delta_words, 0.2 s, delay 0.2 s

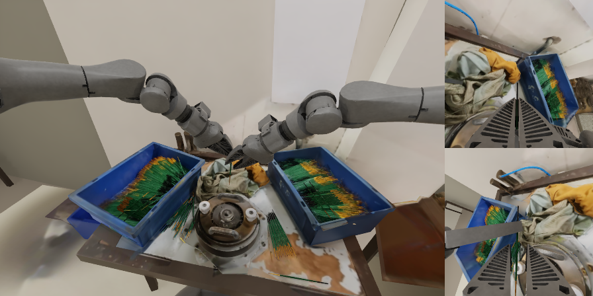R 41 388 516, -55 74 39, 82 56 8, 30. L 38 372 561, 59 74 31, 81 -56 -21, 3. Base. Camera 636, 1 53 85, 100 -2 0

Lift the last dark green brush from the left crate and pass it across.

R right 0 open 1 L left 1 down 3 near 1 tipaway 0 close 3 B500500500
